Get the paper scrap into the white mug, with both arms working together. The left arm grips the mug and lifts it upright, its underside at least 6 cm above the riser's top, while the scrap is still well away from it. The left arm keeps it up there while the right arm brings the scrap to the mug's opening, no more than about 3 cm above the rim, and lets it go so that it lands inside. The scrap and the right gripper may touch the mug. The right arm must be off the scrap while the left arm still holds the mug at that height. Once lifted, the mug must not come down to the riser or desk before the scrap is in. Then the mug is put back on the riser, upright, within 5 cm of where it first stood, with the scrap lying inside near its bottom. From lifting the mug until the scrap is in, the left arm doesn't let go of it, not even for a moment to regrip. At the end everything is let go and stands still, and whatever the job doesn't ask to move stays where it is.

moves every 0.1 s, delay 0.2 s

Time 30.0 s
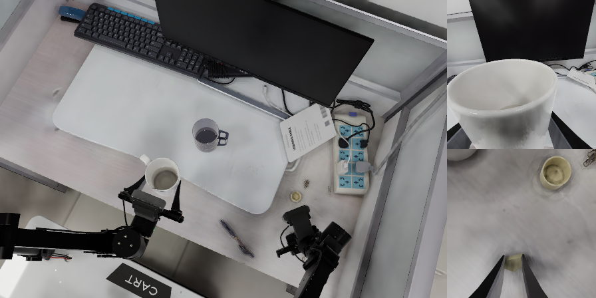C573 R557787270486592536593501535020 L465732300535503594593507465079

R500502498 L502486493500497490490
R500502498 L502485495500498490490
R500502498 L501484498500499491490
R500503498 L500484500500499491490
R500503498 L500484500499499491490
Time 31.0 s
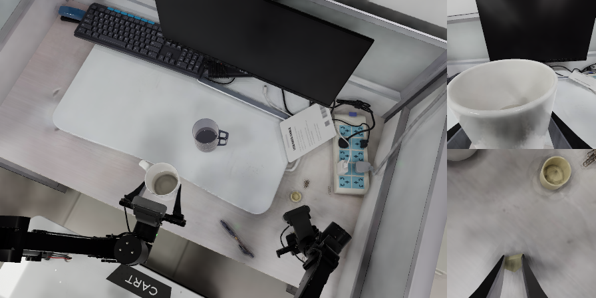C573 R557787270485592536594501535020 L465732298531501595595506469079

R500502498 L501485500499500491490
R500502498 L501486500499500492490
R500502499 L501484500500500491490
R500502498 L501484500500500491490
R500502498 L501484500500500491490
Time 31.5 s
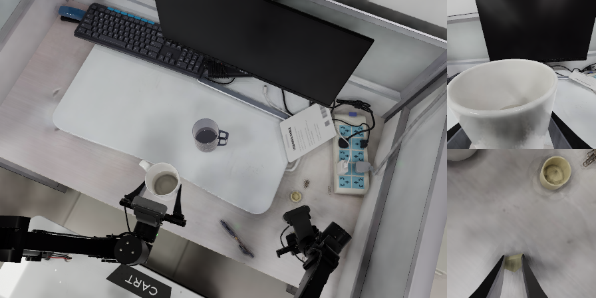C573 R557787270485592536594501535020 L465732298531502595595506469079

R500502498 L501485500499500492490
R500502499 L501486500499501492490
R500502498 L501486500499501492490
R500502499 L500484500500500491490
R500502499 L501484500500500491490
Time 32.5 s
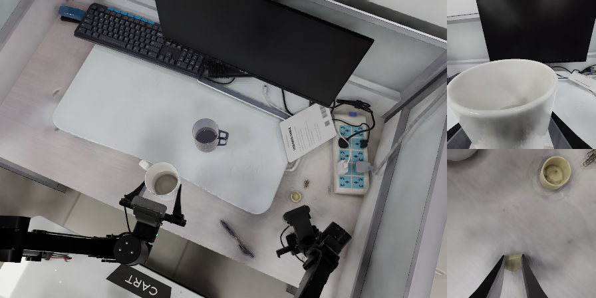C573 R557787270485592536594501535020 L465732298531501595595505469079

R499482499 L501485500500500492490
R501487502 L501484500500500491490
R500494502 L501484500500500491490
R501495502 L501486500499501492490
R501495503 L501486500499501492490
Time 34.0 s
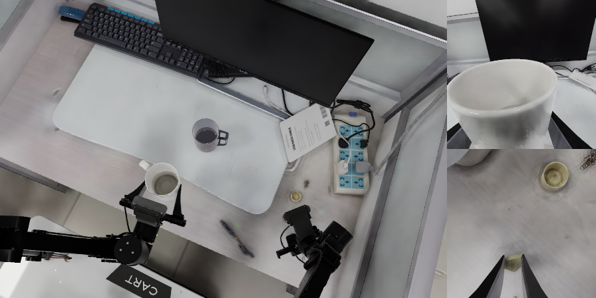C573 R556783269485593534593502536020 L465732298531501595595506469079

R501497502 L501485500499501492490
R501497502 L501485500500501492490
R500497502 L501484500500500491490
R500498501 L501484500500500491490
L501486500500500492490
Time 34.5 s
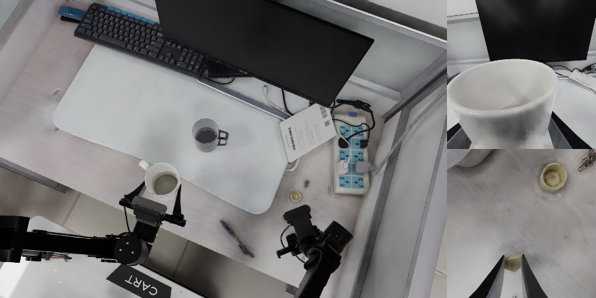C573 R556782269485593535593501535020 L465731298531501595595505469079

L501486500499500492490
L501486500499500491490
L501486500499500492490
L501484500500500491490
L501484500500500491490
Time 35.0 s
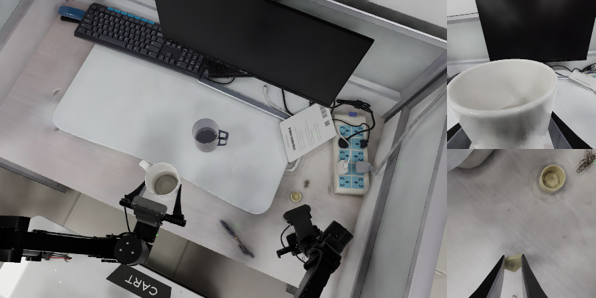C573 R556782269486593535593501535020 L465732298531502595595506469079

R494476503502497501490 L501484500500500491490
R489453505504493502490 L501486500499500492490
R481439508505490503490 L501486500499501492490
R474441506504488504490 L501486500499500492490
R468445505503487505490 L501484500500500491490
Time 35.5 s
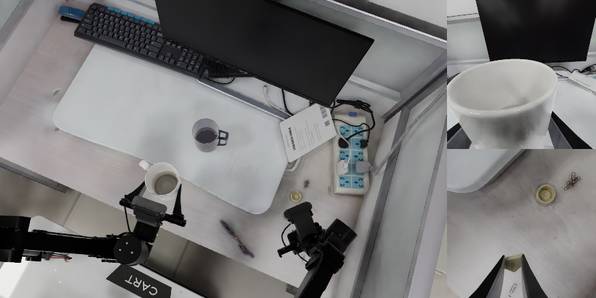C573 R554767272484591539591499541020 L465732298531502595595506469079

R467446506504487505490 L500484500500500491490
R464448508505487506490 L500484500500500491490
R462449508505486506490 L501485500500500492490
R458451509505485506490 L501486500499500492490
R456453510504485506490 L501486500499501492490
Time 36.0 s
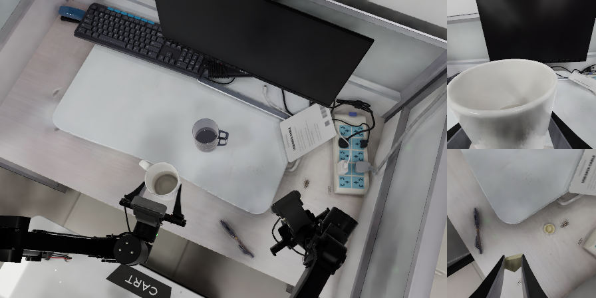C573 R540741276470586542581500558020 L465731298531501595595505469079

R453456511504485507490 L501486500499501492490
R452460512504485508490 L501484500500500491490
R450463512504484509490 L501484500500500491490
R448465513503484509490 L501484500500500491490
R453474511502486508490 L501486500500500492490
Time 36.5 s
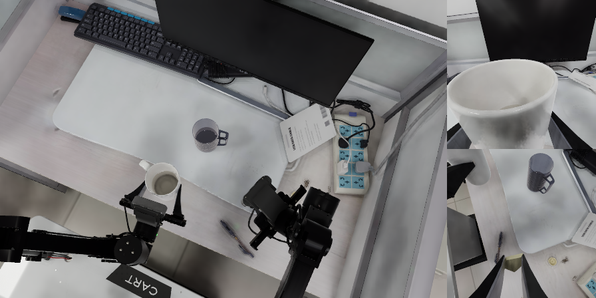C573 R519718283453579541565499576020 L465732298531501595595505469079

R460482509501488507490 L500486500499501492490
R465486508501490506490 L500486500499501492490
R474491506500493505490 L501486500500500492490
R472493506500493505490 L501485500500500492490
R468494509501492506490 L501485500500500491490
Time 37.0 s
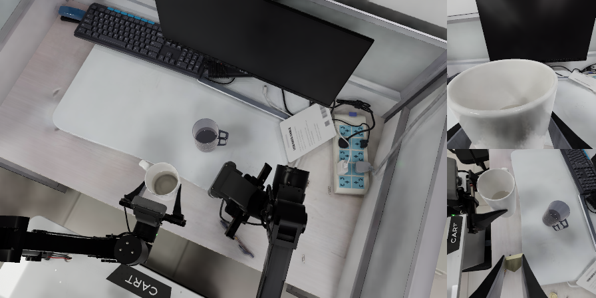C573 R500708288440572534549500587020 L465732298531502595595506469079

R461493510501490507490 L501485500499500492490
R472495508501493505490 L501485500499500492490
R472499508500493505490 L501486500500501492490
R468502509501492505490 L500484500500500491490
R462504510501490506490 L500484500500500490490
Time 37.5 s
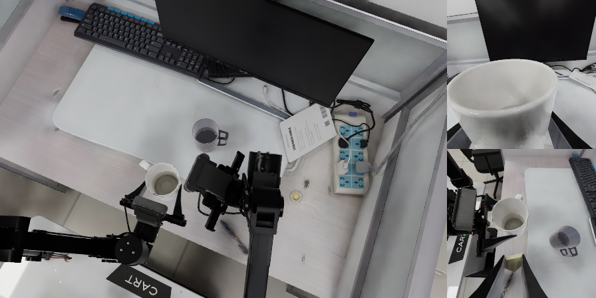C573 R487705291432568527538501593020 L465732298531502595595506469079

R471503508501493505490 L500485500499500492490
R477506507501495504490 L501486500499500492490
R480507506501495504490 L501486500499501492490
R481508505500495503490 L500484500500500491490
R484506505500496503490 L501484500500500491490
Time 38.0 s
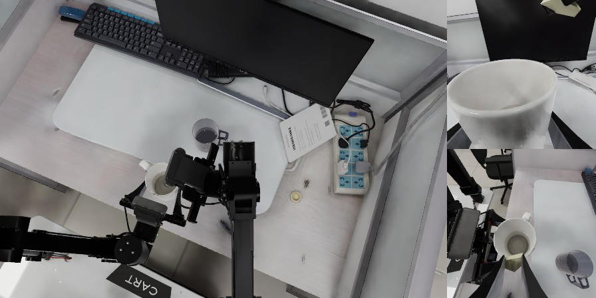C573 R474708294425563520527501596020 L465732298531502595595506469079

R487507504500497503490 L501484500500500491490
R489506504500498503490 L501486500499500492490
R490504503500498502490 L501486500499501492490
R491502502500498502490 L500486500500501492490
R491503502500498502490 L501484500500500491490
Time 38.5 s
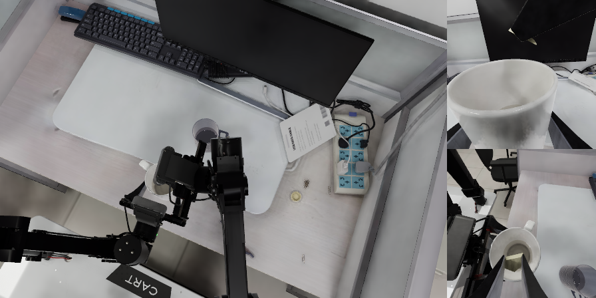C573 R468711295423561517523501597020 L465732298531502595595506469079

R491504503500498502490 L501484500500500491490
R493504502 L501485500499500492490
R495503502 L501485500499500492490
R497502501 L501485500500500492490
R498501501 L500484500500500491490
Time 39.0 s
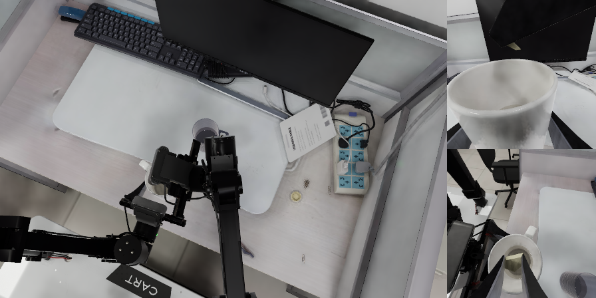C573 R466712296422560516521501598020 L465732298531502595595506469079

R498501501 L500484500500500491490
R498501501 L501485500499500492490
R498501501 L501486500499500492490
R498501500 L500486500499500492490
R498501500 L500484500500500491490
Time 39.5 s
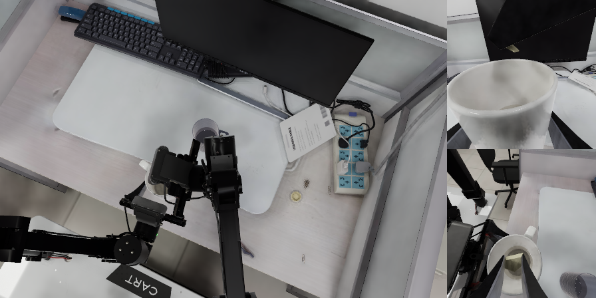C573 R466712296422560516521501598020 L465732298531502595595507469079

R498501500 L500484500500500491490
R498501501 L500484500500500491490
R498501501 L500486500499500492490
R498500500 L501486500499500492490
R498500500 L501486500500500492490
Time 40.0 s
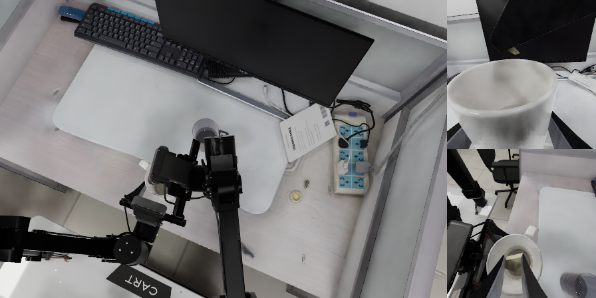C573 R466712296422560516521501598020 L465732298531501595595506469079

R498501500 L500484500500500491490
R498501500 L500484500499500491490
R498501501 L500486500499500492490
R498500501 L500486500500500492490
R498500500 L500484500500500491490
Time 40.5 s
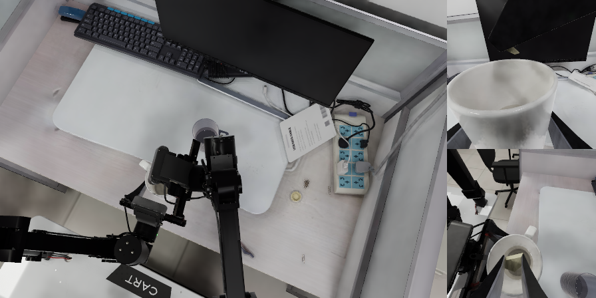C573 R466712296422560516521501598020 L465732298531502595595506469079

L500484500500500491490
R498500501 L501486500499501492490
R498500501 L501487500499500492490
R498500500 L501487500499500492490
R498501500 L500485500500500491490
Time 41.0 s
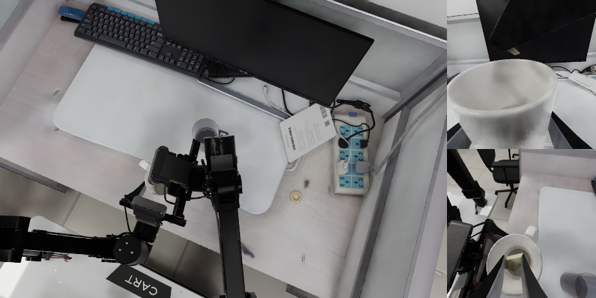C573 R466712296422560516521501598020 L465732298531502595595506469079

R498501500 L500485500500500492490
R498501500 L500485500500500492490
R498501500 L501486500500500492490
R498501500 L501486500499500492490
R498501500499499501523 L500486500499500492490
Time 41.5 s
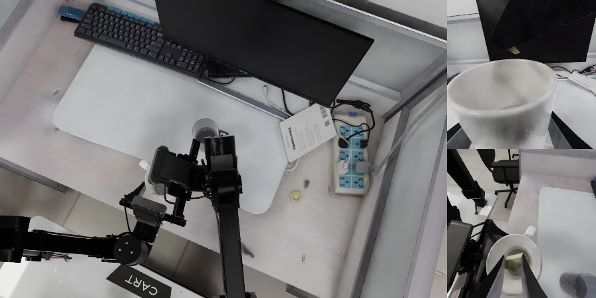C573 R466712296422560516521501598020 L465731298531501595595505469079

R499501501500499501523 L500486500499501492490
R500501500500500501518 L500485500500500491490
L501485500500500491490
L501485500500500492490
R501496500 L500486500499500492490
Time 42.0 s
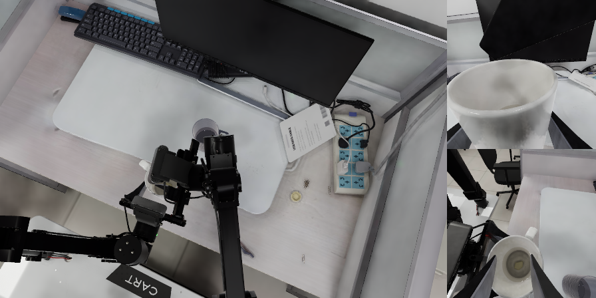C573 R465713296421559515520503598040 L465731298531501595595505469079

R501496500 L500486500499501492490
R501498500 L500486500500500492490
R501498500 L501485500500500492490
L501485500500500492490
L501486500499500492490
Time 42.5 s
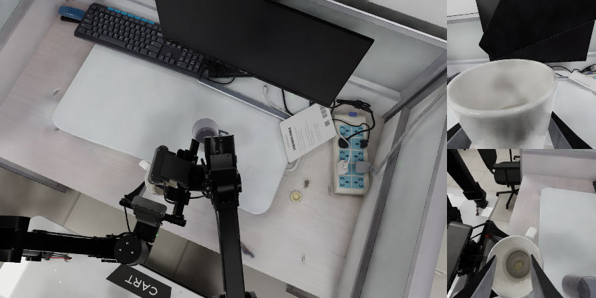C573 R465713296421559515520502598040 L465731298531501595595505469079

R501498500 L501486500499501492490
R501498500 L501486500500501492490
L501484500500500491490
L501484500500500491490
L501486500499500492490
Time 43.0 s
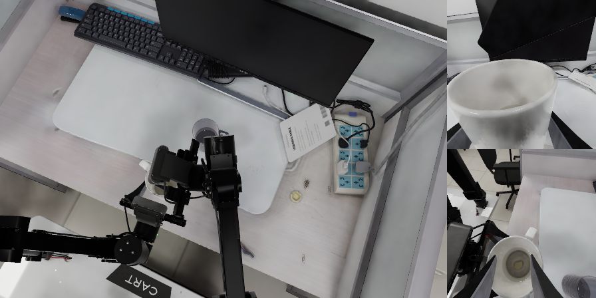C573 R465712296421559515520502598040 L465732298531501595595505469079

L501486500499500492490
L500486500500500492490
L500484500500500491490
L500484500500500491490
L501486500499500492490
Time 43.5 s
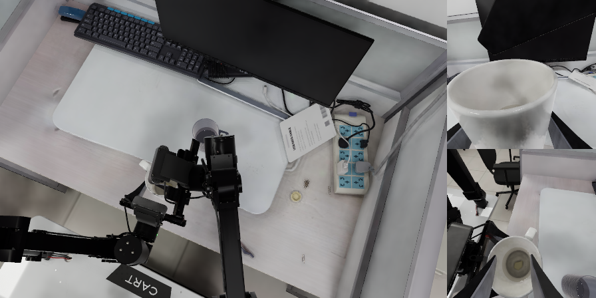C573 R465712296421559515521502598040 L465732298531501595595505469079

L501486500499500492490
L501486500499500492490
L500484500500500491490
L500484500500500491490
L500484500500500491490
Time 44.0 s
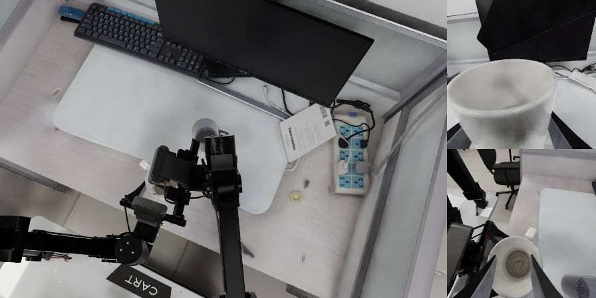C573 R465712296421559515521502598040 L465732298531502595595506469079

L500486500499500492490
L501486500499501492490
L501486500500501492490
L501485500500500492490
L501484500500500491490
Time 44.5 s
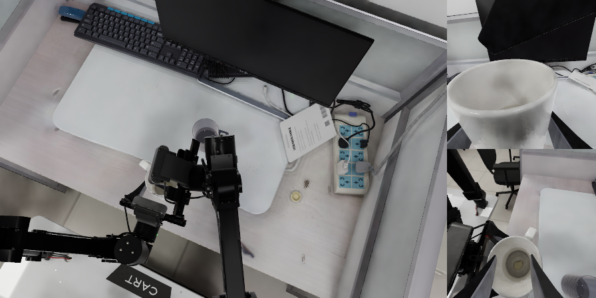C573 R465712296421559516521502598040 L465732298531502595595506469079

L501486500499500492490
L501485500499500492490
L501486500500500492490
L500484500500500491490
L500484500500500491490
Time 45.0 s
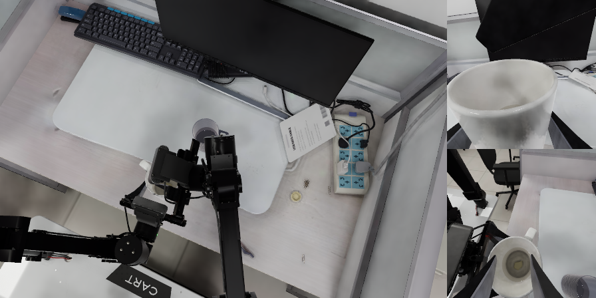C573 R465712296421559516521502598040 L465732298531502595595506469079

L500485500499500492490
L500485500499500492490
L500486500499500492490
L500485500500500491490
L500484500500500491490
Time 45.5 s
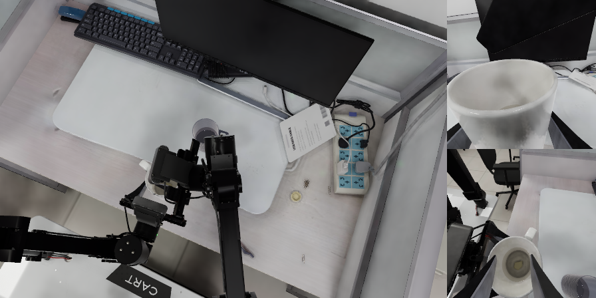C573 R465712296421559516521502598040 L465732298531502595595506469079

L500484500500500491490
L501486500499500492490
L501486500499500492490
L500486500499500492490
L500484500500500491490
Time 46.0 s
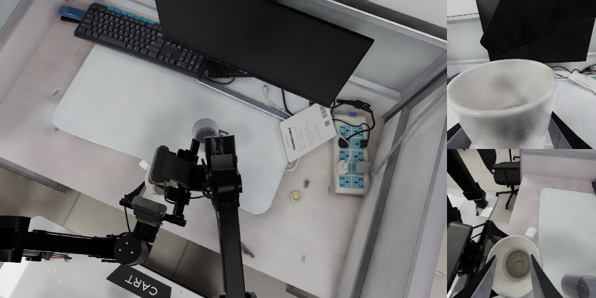C573 R465712296421559515521502598040 L465732298531502595595506469079

L500484500500500491490
L500484500500500491490
L500486500499500492490
L501486500499500492490
L501486500500500492490
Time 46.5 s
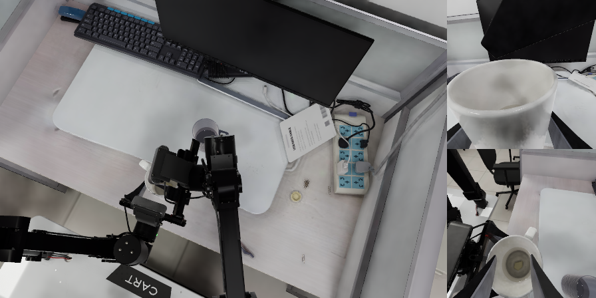C573 R465712296421559515521502598040 L465732298531501595595505469079

L500484500500500491490
L500485500500500491490
L500486500499501492490
L500486500499501492490
L501486500499501492490
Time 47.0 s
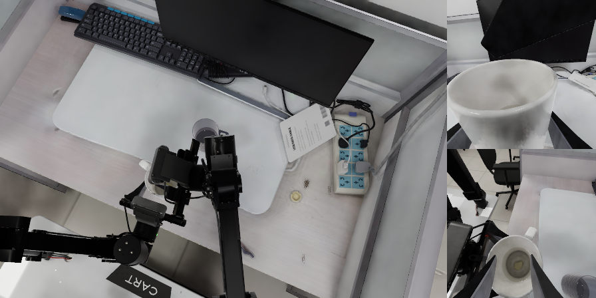C573 R465712296421559515521502598040 L465732298531501595595505469079

L501485500500500492490
L501485500500500492490
L501485500500500491490
L501486500500500492490
L501486500499501492490
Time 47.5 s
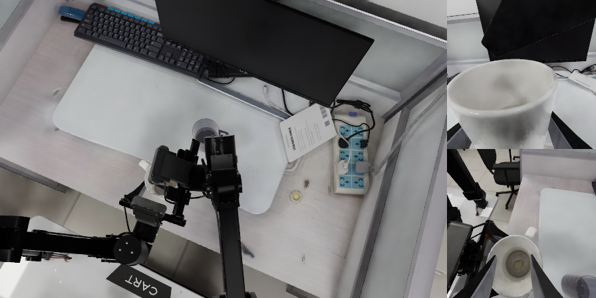C573 R465712296421559515521502598040 L465732298531501595595505469079

L501486500499500492490
L501485500500500492490
L501484500500500491490
L501484500500500491490
L501486500499500492490
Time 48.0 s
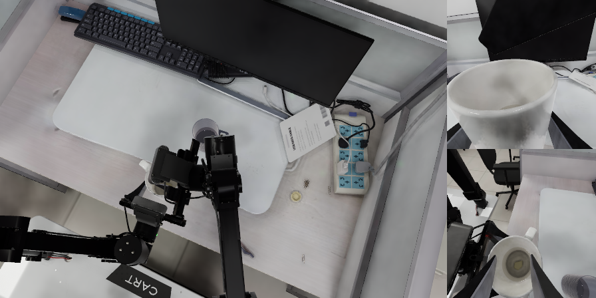C573 R465712296421559515521502598040 L465732298531501595595505469079

L501486500499500492490
L501486500499501492490
L500484500500500491490
L501484500500500491490
L501484500500500491490
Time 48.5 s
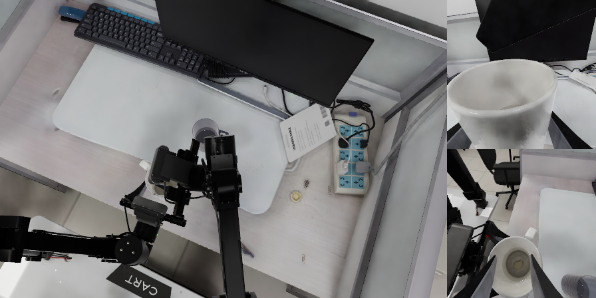C573 R465712296421559515521502598040 L465732298531502595595506469079

L501486500500501492490
L501485500499501492490
L501485500499500492490
L501485500500500492490
L501484500500500491490
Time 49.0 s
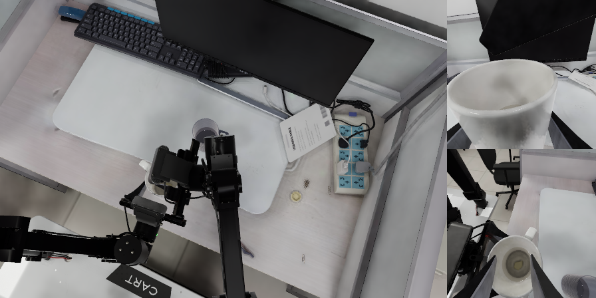C573 R465712296421559515521502598040 L465732298531502595595506469079

L501484500500500491490
L501486500499501491490
L501486500499501491490
R512493495500501501500 L495486510500501491490
R525487491500502502500 L489486520500501490490
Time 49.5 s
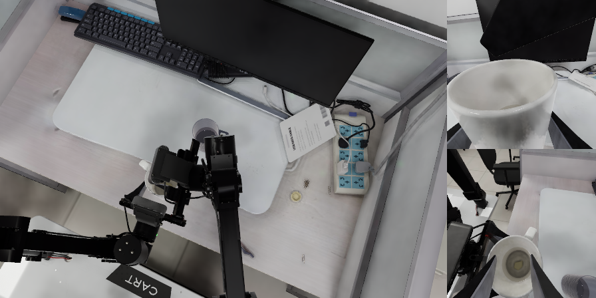C573 R465712296421559515521502598040 L465732298531502595595506469079

R528484489501502503500 L487485524500501488490
R526488488501503503500 L488484528500502488490
R523492487501503503500 L489484531501504489490
R523494488501504502500 L489483530502504490490
R522497488501505502500 L489483531502503491490
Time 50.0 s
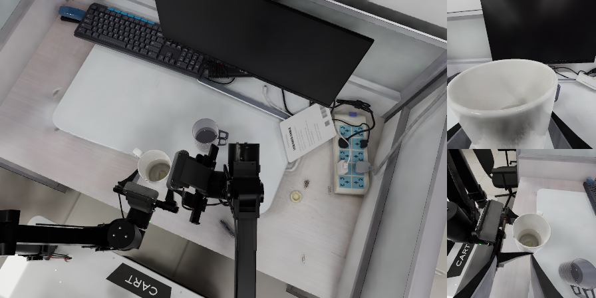C573 R477706292419556521526502596040 L459733309532501595595503468079

R522499488501506503500 L489482533503504490490
R520499491501506503500 L491481531503504490490
R520500491502507502500 L490480531504503490490
R521503489502508502500 L490478533505504490490
R521503490502509502500 L492478530505505490490
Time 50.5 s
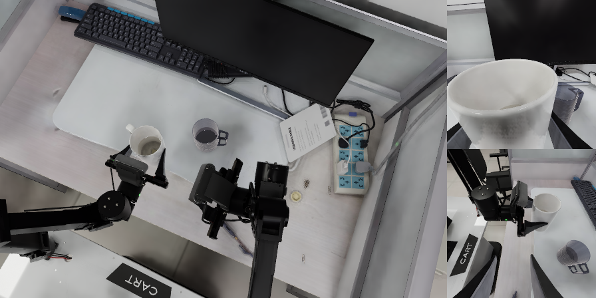C573 R488705286420552530536502593040 L453735325535502594594503465079

R517503492501508502500 L491478531506504490490
R514504494501507502500 L491478533507504490490
R512504495501505502500 L493478531507504490490
R507502498500503501500 L493476532508503490490
R502501500 L494476533509504489490
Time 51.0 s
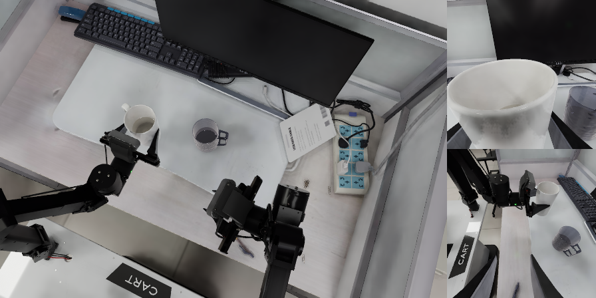C573 R496706281423550541548501588040 L447739341539504592592503461079

L494475530510504490490
R500502501 L494483527510503490490
R500502501 L496488525511503490490
R500502501 L498488521511503491490
R500502501 L500488512510502491490
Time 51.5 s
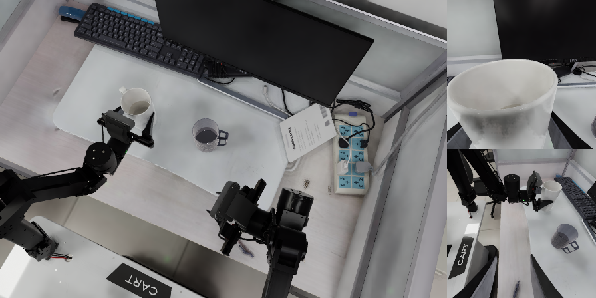C573 R496706281424549541548501588040 L443747354543504590590502457079

R500502501 L502485504511501491490
L502484502510501491490
L502483501508501493490
L502483500507501494490
L502486500505500495490
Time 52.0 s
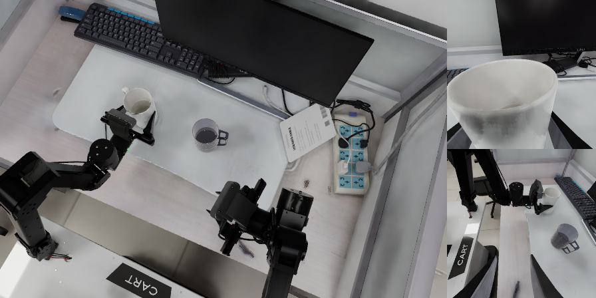C573 R496706281424549542548501587040 L442755357544503590590501456079

L501489500504500496490
L500492500503500497490
L501494500502500498490
L501497500
L500500500500500499490
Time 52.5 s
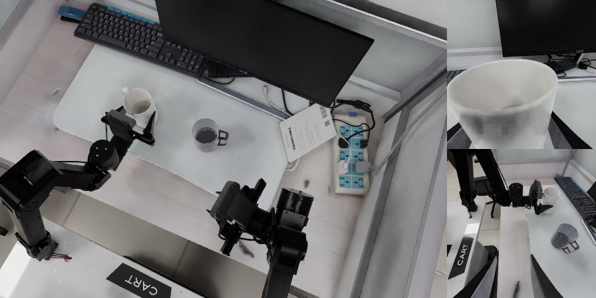C573 R496706281424549541548501588040 L442755357544502590590501456079

L500500500
hold
hold
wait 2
L501500500500500500514
L501500500500501500509
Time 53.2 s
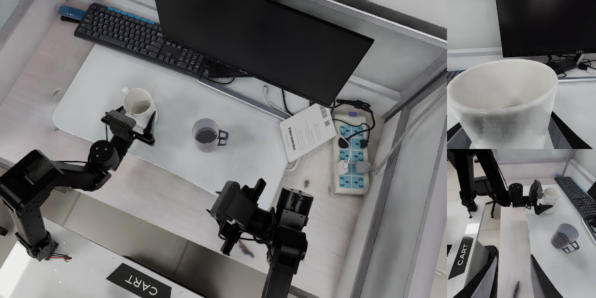C573 R496706281424549541548502588040 L442755357543501590590501457079

L500501500500500500507
L501493500502500498500
L500490501503500498500
L500489501503500498500
L501489501504500498500
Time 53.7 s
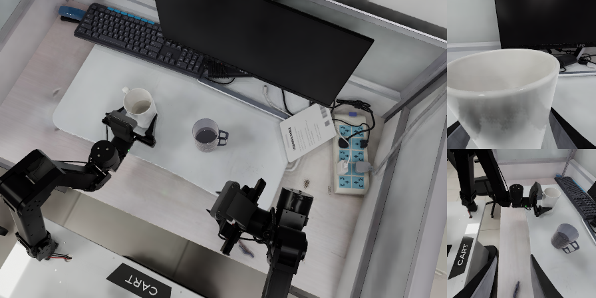C573 R496706281424549541548502588040 L442758357544505590590501456086

L501488500504500498500
L500488499504500497500
L493486487504500497500
L487483476505500497500
L487480474505500497500
